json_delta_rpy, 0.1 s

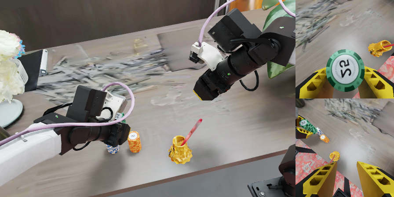R 225 -132 239, 47 36 -81, 61 -79 0, 45. L 237 122 131, 52 -41 -75, -62 -78 0, 39. Camera -242 72 701, 71 -7 -70, -19 -98 -9

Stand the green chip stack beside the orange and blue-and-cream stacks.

{"left": {"position": {"x": -7.2, "y": 1.1, "z": -11.5}, "rotation": {"roll": -0.9, "pitch": -1.0, "yaw": -0.9}, "grip": 0.00}}
